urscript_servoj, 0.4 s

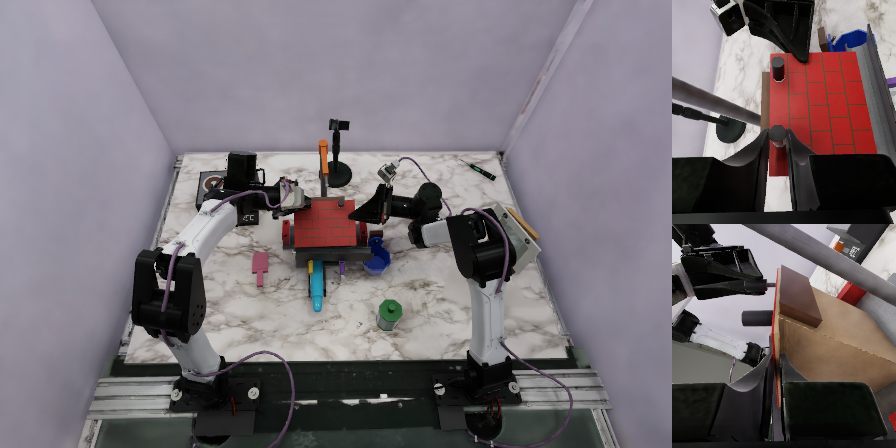R joints 14 128 68 73 -69 76, 407 -26 160, 11 99 8, 44 2 -90, 5. L joints -11 99 76 -17 61 65, 409 95 206, 19 -92 -33, -90 -3 -44, 14. Camera -158 45 954, 56 -2 -83, -2 -100 2
servoj([0.2419, 2.2420, 1.1871, 1.2812, -1.2099, 1.3291]) # right
rq_move(241) # right
servoj([-0.1908, 1.7308, 1.3231, -0.2964, 1.0616, 1.1267]) # left
rq_move(213) # left

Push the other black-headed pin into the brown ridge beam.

rq_move(255) # right
servoj([-0.1859, 1.7643, 1.3097, -0.2477, 1.0656, 1.1362]) # left
rq_move(255) # left
